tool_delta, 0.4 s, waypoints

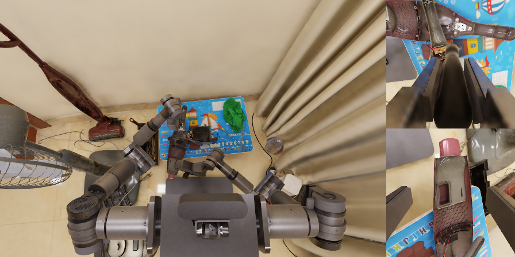R -68 1313 187, -47 88 6, -85 -47 22, 59. L -85 1161 434, 9 99 6, 10 -7 99, 18. Camera 1448, 0 95 32, 100 0 0

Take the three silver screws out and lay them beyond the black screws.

R435477403470504545499 L473475483504502545482
